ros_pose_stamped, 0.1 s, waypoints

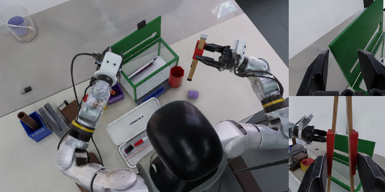R 245 -229 266, 72 69 8, 69 -72 3, 34. L 395 -23 219, 74 -65 -18, -67 -69 -28, 36. Camera -51 124 968, 34 -19 -92, -49 -87 0
right_pose: {position: {x: 0.2447, y: -0.2291, z: 0.2659}, orientation: {x: -0.625, y: -0.264, z: -0.685, w: 0.265}}
right_gripper: {position: 0.0337}
left_pose: {position: {x: 0.3946, y: -0.0233, z: 0.2192}, orientation: {x: 0.673, y: -0.371, z: 0.625, w: 0.138}}
left_gripper: {position: 0.0364}

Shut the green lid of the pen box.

right_pose: {position: {x: 0.2736, y: -0.2151, z: 0.2488}, orientation: {x: -0.613, y: -0.239, z: -0.702, w: 0.273}}
right_gripper: {position: 0.0303}
left_pose: {position: {x: 0.3805, y: -0.0276, z: 0.2160}, orientation: {x: 0.638, y: -0.424, z: 0.635, w: 0.093}}
